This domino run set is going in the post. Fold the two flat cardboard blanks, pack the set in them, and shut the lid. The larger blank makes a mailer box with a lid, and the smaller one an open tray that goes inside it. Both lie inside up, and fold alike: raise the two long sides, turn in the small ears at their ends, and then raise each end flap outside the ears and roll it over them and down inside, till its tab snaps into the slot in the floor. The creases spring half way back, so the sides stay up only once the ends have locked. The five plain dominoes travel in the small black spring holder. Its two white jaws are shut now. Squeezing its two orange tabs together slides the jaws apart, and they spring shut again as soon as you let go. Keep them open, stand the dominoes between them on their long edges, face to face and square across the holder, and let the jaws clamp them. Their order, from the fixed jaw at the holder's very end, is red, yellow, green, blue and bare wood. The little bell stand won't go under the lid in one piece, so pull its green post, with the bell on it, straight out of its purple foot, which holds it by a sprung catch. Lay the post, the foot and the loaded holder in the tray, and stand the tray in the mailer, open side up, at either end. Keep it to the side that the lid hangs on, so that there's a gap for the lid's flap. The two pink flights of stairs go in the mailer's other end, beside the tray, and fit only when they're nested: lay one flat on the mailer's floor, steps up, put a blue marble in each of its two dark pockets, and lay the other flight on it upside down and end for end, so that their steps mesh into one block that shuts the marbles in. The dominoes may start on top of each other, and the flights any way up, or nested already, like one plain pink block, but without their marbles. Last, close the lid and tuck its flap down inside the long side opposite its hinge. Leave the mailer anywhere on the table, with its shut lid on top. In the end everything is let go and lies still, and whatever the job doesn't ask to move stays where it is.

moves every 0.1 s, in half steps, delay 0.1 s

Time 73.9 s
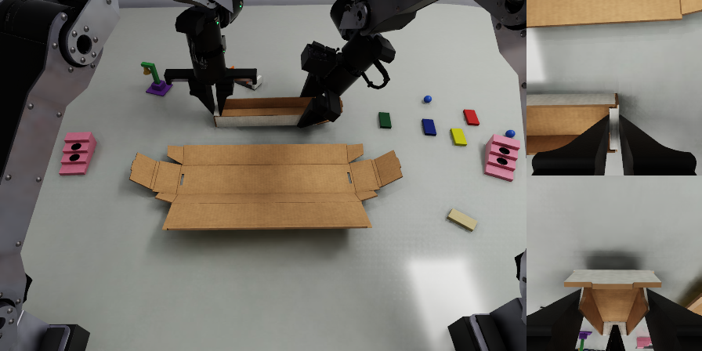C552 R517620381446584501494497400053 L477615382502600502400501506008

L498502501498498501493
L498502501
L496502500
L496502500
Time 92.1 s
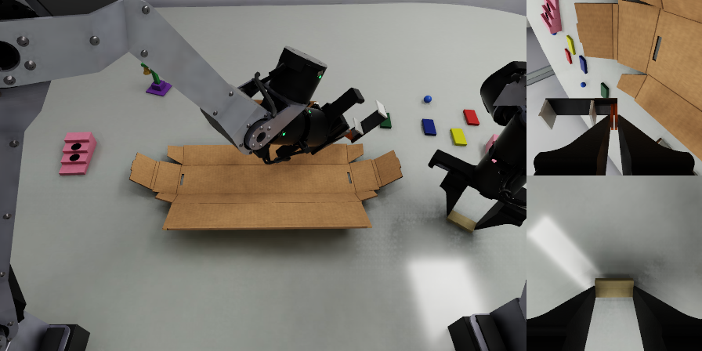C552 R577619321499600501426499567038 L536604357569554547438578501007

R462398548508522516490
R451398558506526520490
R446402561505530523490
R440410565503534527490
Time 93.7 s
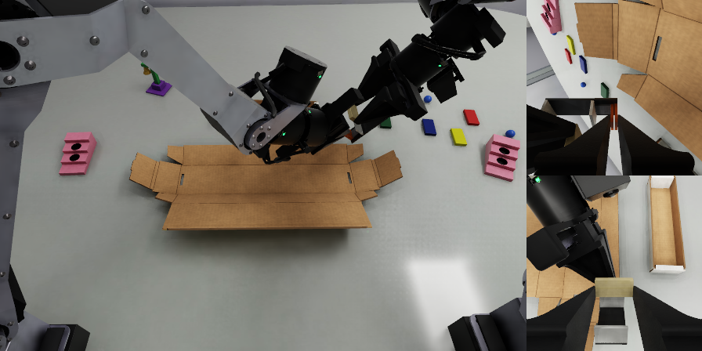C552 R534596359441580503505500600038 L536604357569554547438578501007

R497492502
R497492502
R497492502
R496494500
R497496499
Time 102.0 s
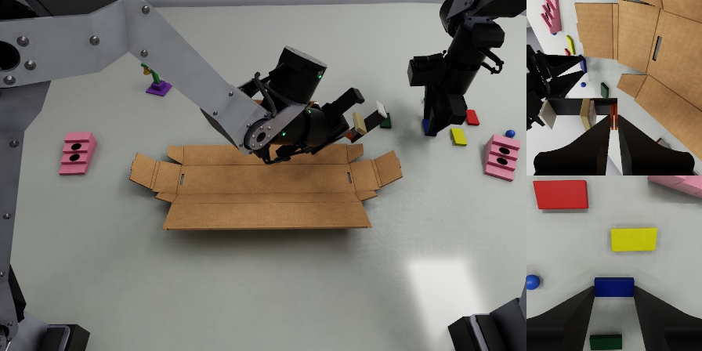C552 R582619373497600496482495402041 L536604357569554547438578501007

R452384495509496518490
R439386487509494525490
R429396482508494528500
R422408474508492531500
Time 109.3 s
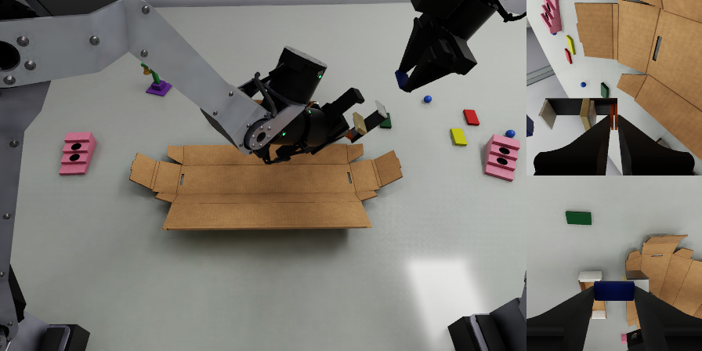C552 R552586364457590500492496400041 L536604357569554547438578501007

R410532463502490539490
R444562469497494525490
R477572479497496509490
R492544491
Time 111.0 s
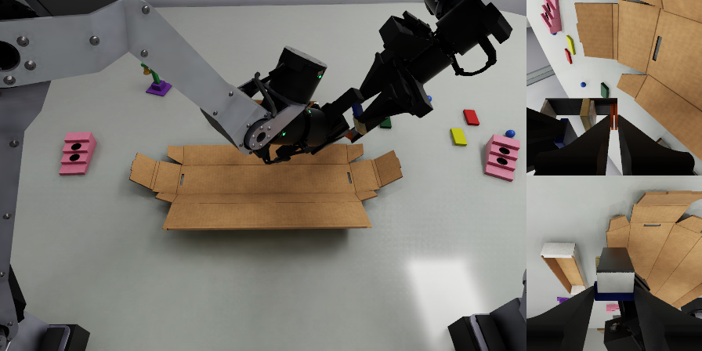C552 R537596357438578498499496400041 L536604357569554547438578501007

R512510500
R506512498
R506516498
R506520498
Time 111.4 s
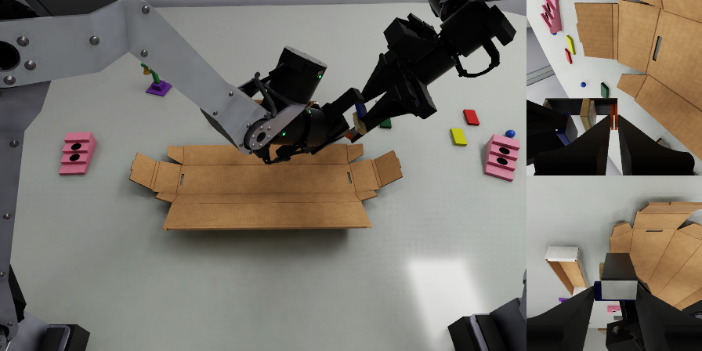C552 R538597358438578498499497400041 L536604357569554547438578501007

R506520498
R503514498
R503508498498500501520
R502504499498500501520
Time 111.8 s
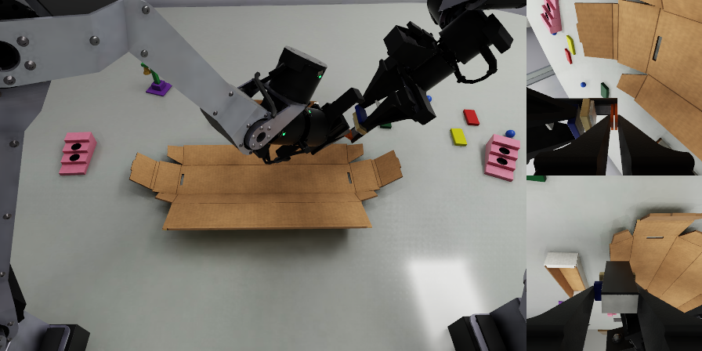C552 R539599358438578498498496400044 L536604357569554547438578501007

R502504499500500500513
R501504497
R501504497
hold
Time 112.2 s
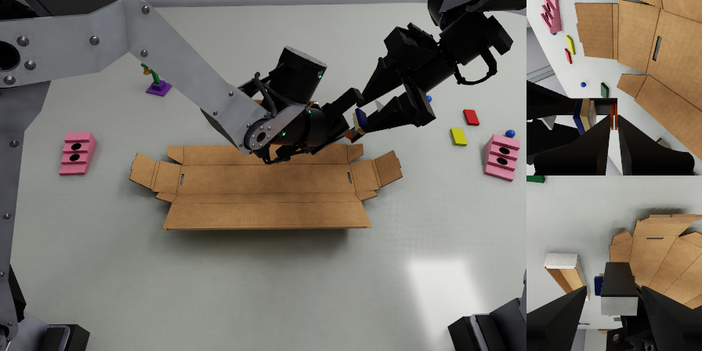C552 R539600358437578498498496400059 L536604357569554547438578501007

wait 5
R522474500500500500505
R542448499500500500505
R548440507494512499500
R539442513489520498500
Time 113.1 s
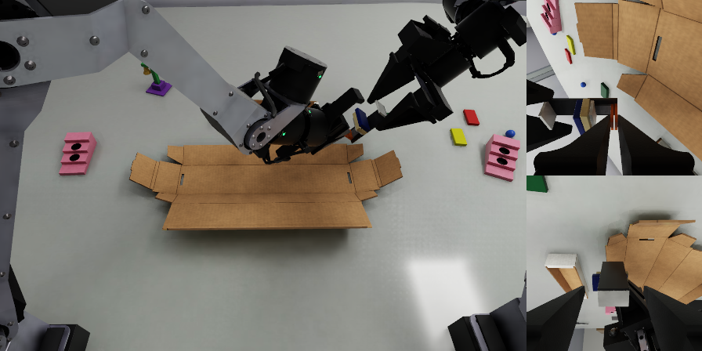C552 R544595357437578497498494400064 L536604357569554547438578501007

R527464516472540494500
R520480520460558490500
R513492520457562489500
R510498520457562489500
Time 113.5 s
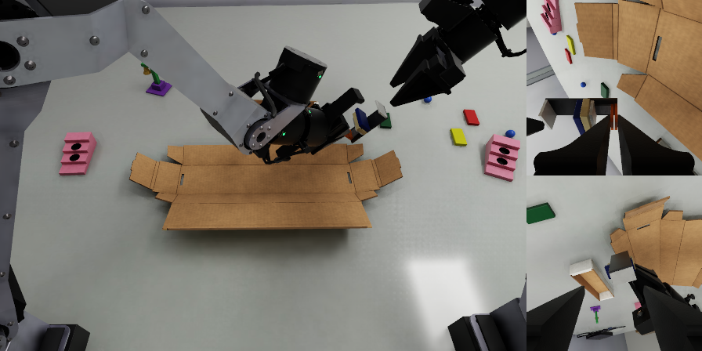C552 R549589360441581500465475410064 L536604357569554547438578501007

R510504520457564489500
R510508520457564489500
R507512519460564490500
R507514519460566490500
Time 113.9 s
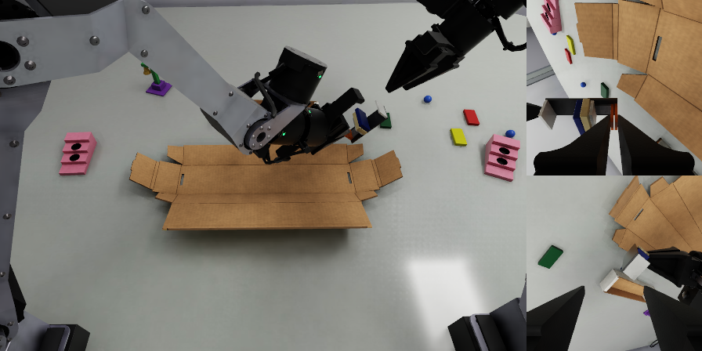C552 R552590364447585502427455448064 L536604357569554547438578501007

R507516519463566491500
R509516521465566489500
R509520518466566488500
R509522521469568489500
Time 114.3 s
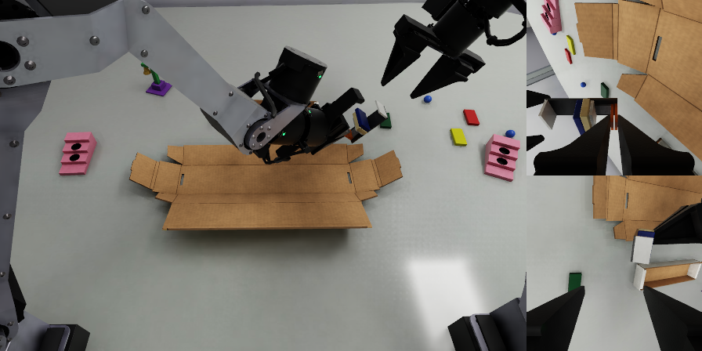C552 R554593367454589502411454503064 L536604357569554547438578501007

R509524521470570491500
R509526521472568490500
R509528521472570490500
R507530522474570489500
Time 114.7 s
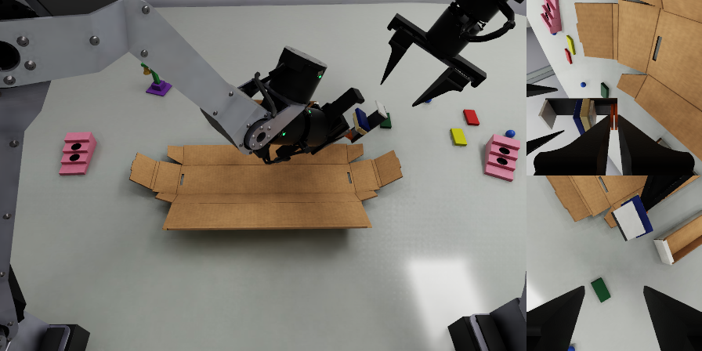C552 R556598371462593504425467557064 L536604357569554547438578501007

R509532521476570489500
R509534521477572491500
R509540521479574490500
R509544521479572490500
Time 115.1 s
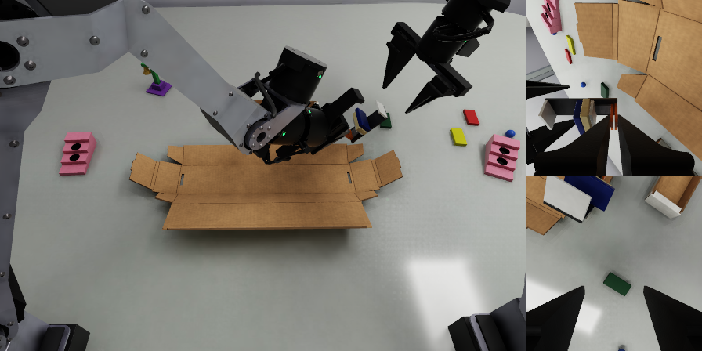C552 R559604376471596505465485593064 L536604357569554547438578501007

R507548519480572491500
R509550521482574490500
R503532512490540495500
R499510506497508499500
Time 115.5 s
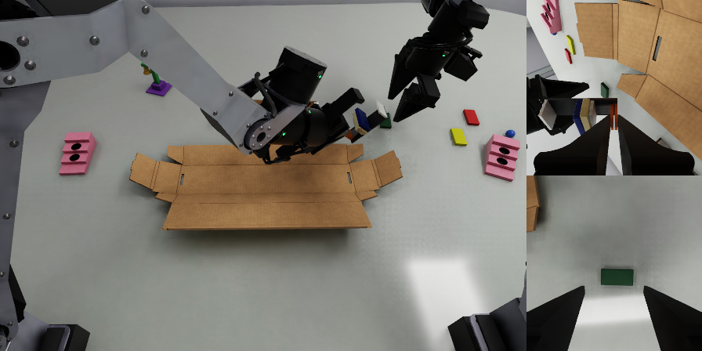C552 R561614380480598504515499599064 L536604357569554547438578501007

hold
R498496504
hold
hold
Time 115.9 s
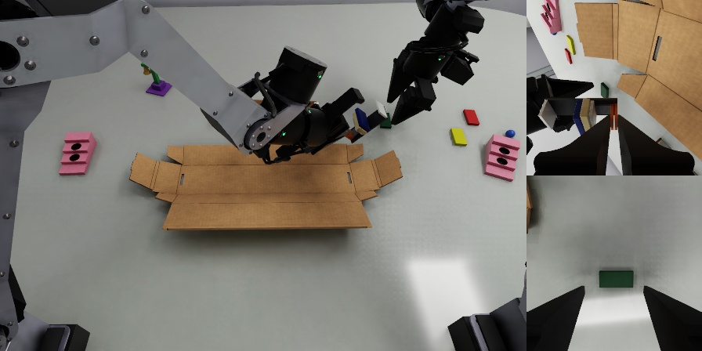C552 R561615380480598503516500599064 L536604357569554547438578501007

R496508500
R496518500
R494520499
R495520496
R495520496
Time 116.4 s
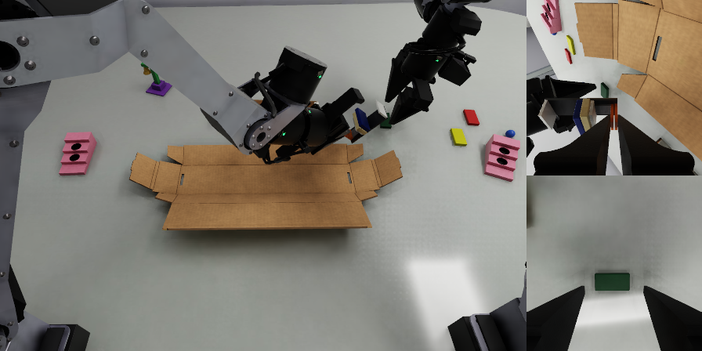C552 R561616381480598505516498599064 L536604357569554547438578501007

R494520499
R494520499500500500500
R496514498
R498510497
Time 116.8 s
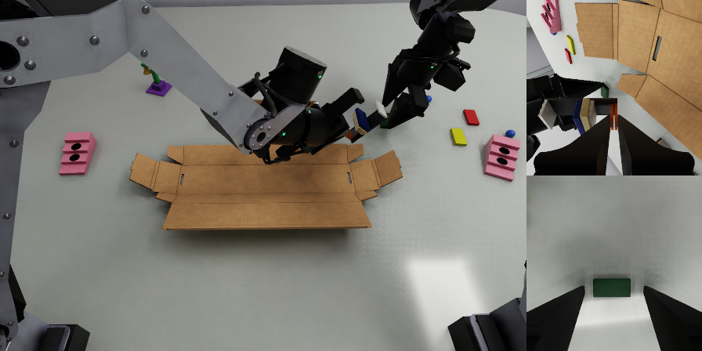C552 R560619381480598505516498599064 L536604357569554547438578501007

R498508497
R498506497499500498468
R498506497499500498468
R499504498497500499481
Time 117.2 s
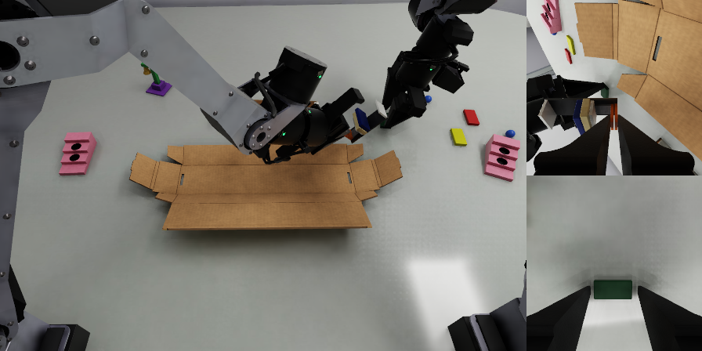C552 R560620381480598505515498599046 L536604357569554547438578501007

R501504497498500501492
R501506497498500501492
R501504497499502498492
R501504497
R501504497
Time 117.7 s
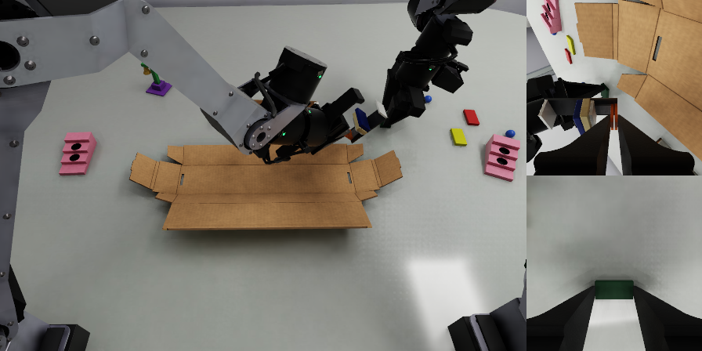C552 R559620381480598505516498599041 L536604357569554547438578501007

R501504497
R501504497
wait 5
R498470497499498503490
R496438493499498506490
R482400488501496516490
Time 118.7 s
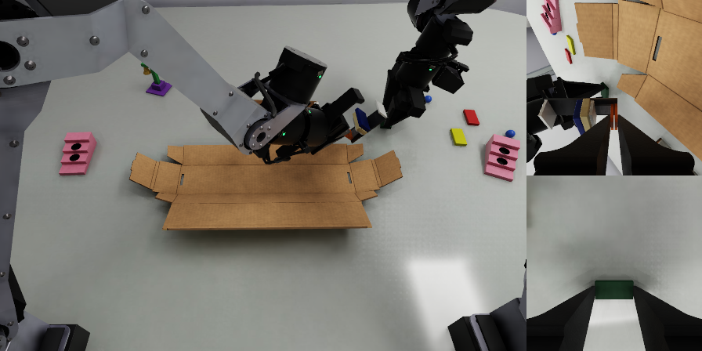C552 R559619379480598503516501599041 L536604357569554547438578501007

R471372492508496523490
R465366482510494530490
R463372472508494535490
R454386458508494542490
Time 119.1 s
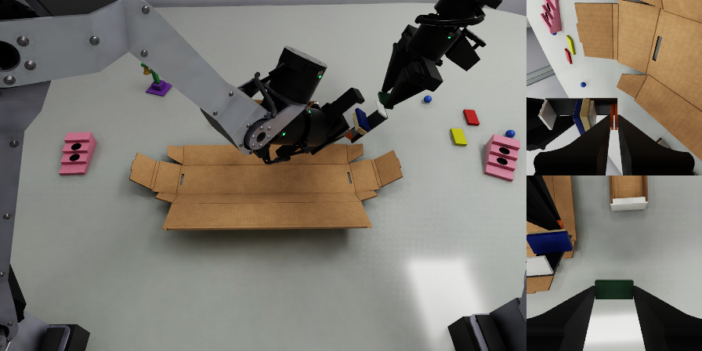C552 R552599374464593501512504599037 L536604357569554547438578501007

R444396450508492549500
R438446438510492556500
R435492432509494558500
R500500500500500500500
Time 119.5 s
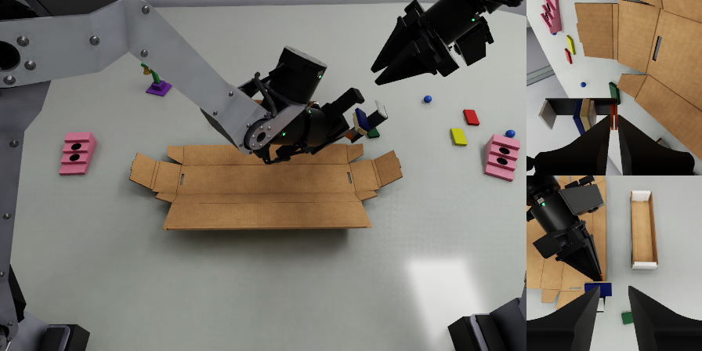C552 R539583364433574503506501600031 L536604357569554547438578501007

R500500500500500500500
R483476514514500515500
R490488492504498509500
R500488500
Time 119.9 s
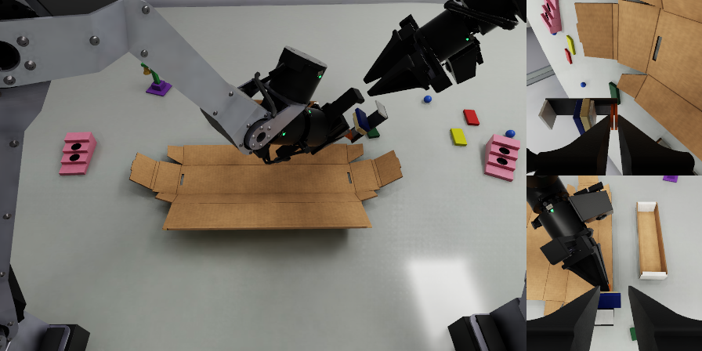C552 R537586362430571502506503600031 L536604357569554547438578501007

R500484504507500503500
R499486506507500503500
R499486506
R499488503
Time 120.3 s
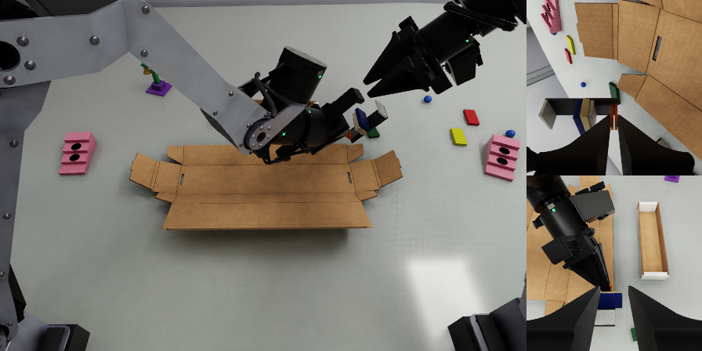C552 R537586362429571502506503600031 L536604357569554547438578501007

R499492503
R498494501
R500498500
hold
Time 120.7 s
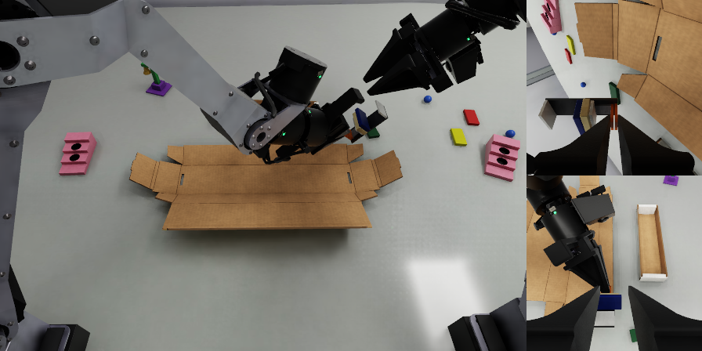C552 R537585362429570503505502600031 L536604357569554547438578501007

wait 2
R512460511501494490513
R527422523502490482513
R540458543508484471528
R550516551509482466522
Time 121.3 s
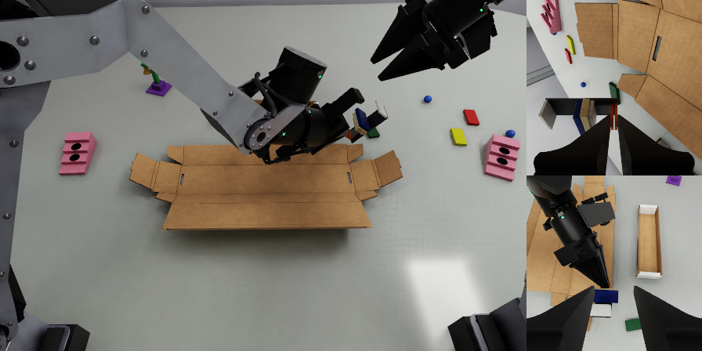C552 R540576365435576500499499600047 L536604357569554547438578501007

R543576541502486470511
R534600530499488477500
R525610520499490484500
R520614513499494487500
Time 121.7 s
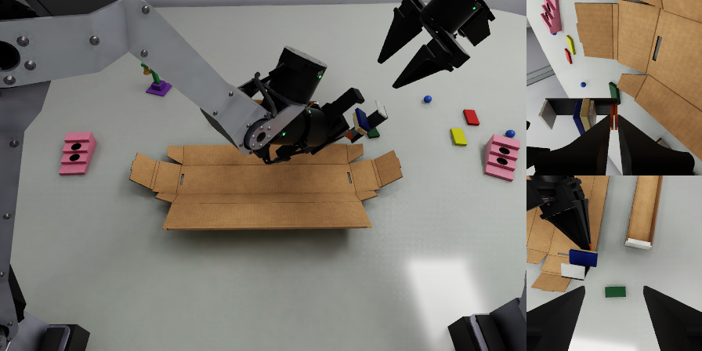C552 R549589372451587498488495599063 L536604357569554547438578501007

R517616508497494488500
R515616505497494488500
R509574499496498493500
R503530493
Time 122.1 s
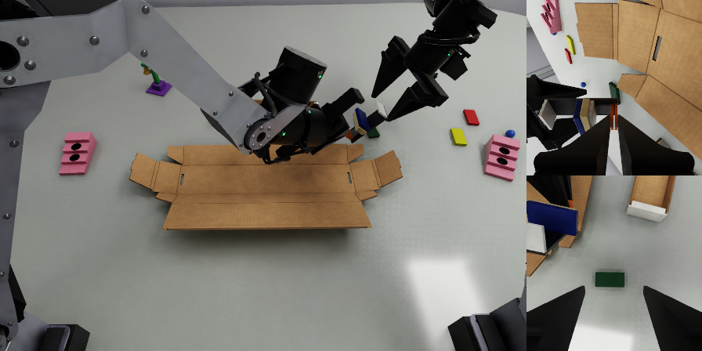C552 R552610375458591497485497599063 L536604357569554547438578501007

R502504499
hold
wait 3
R496514498
R492524498
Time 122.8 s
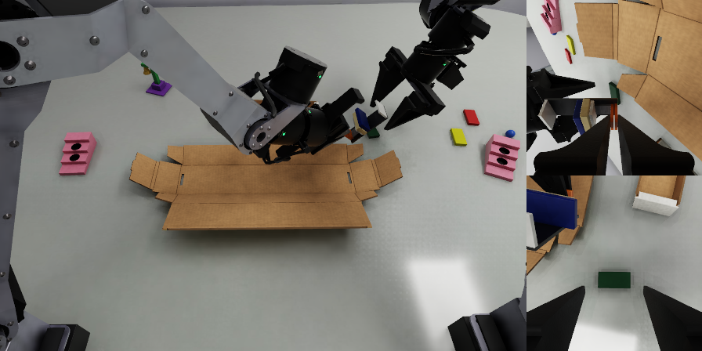C552 R552613374459591496485498599063 L536604357569554547438578501007

R492526495
R493524493496500498500
R494522494
R493520497
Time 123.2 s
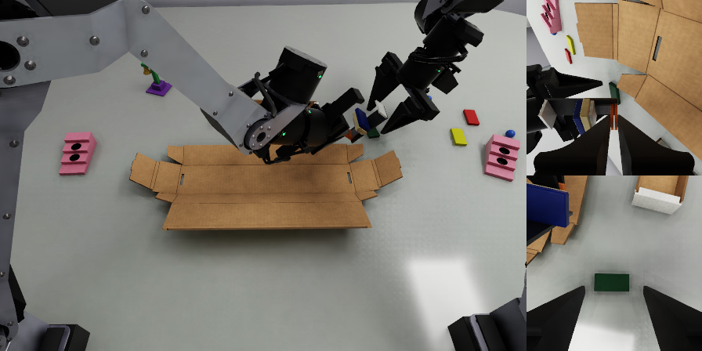C552 R552616375459591496484497599063 L536604357569554547438578501007

R494520494
R494518494
R495514496
R495510496
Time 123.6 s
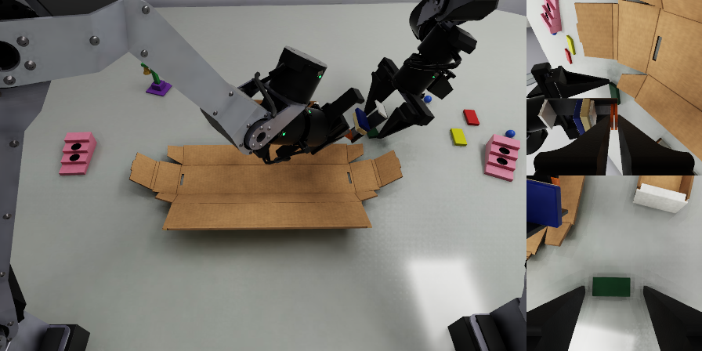C552 R551619375459591496484497599063 L536604357569554547438578501007

R497508495
R498506497499502498469
R498504497499502498469
R498502497497500499482
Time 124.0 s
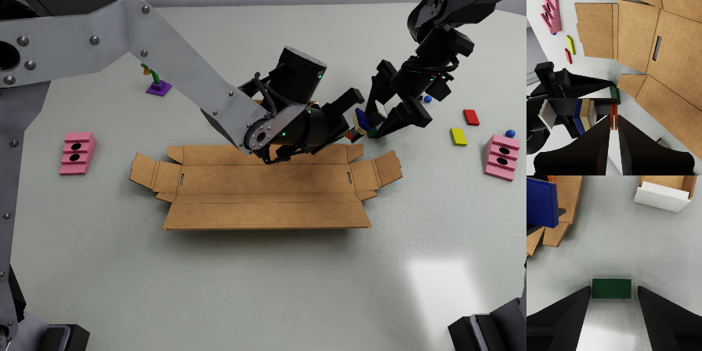C552 R550620374460592496485497599046 L536604357569554547438578501007

R498504497497500499492
R499502498499500498492
R498504497497500499492
hold
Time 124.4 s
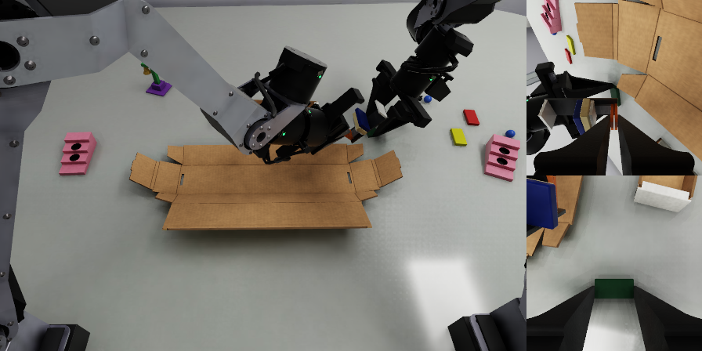C552 R550620374460592496484497599041 L536604357569554547438578501007

hold
hold
hold
R505470497499502503490
R508440495499502506490
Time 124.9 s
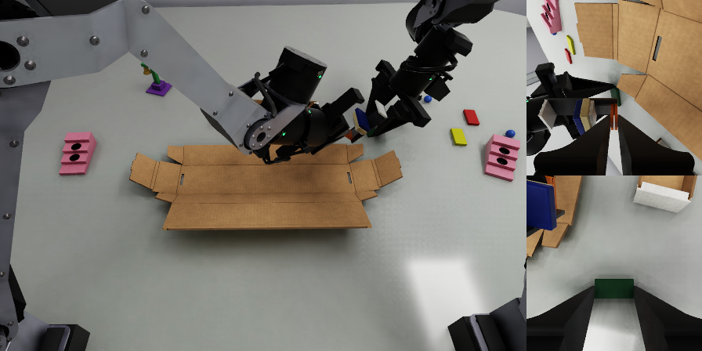C552 R550620374460592495484499599041 L536604357569554547438578501007

R527410490501504516490
R545388492505508526490
R539384479501514535490
R518386469498514542490
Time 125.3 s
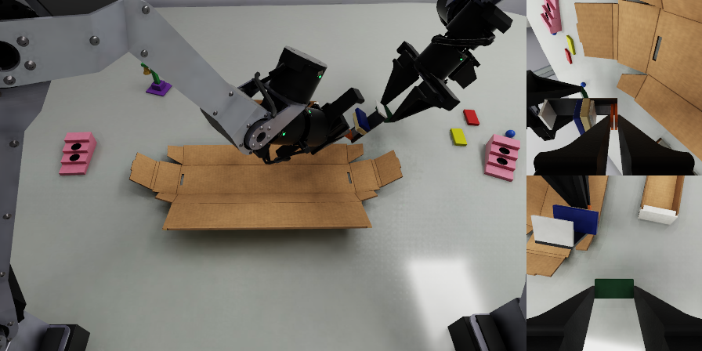C552 R554604370448585494488500599041 L536604357569554547438578501007

R478400459496516550490
R447414455498518556490
R419460452498514549490
R406500458497512540490
